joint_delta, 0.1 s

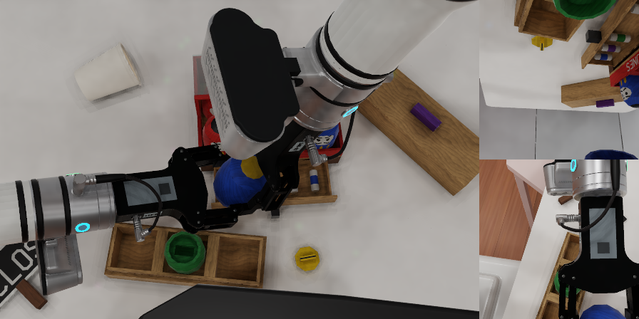R joints 76 77 49 90 -81 75 -30, 295 -8 238, -6 34 -94, 99 17 0, 63. L joints -28 -75 -31 -87 12 -34 -58, 293 9 202, 16 -93 -34, 98 17 0, 52. Camera 105 21 764, 36 -3 -93, -8 -100 0

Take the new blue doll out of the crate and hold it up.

R500500500500500500500501 L500500500500500500500459
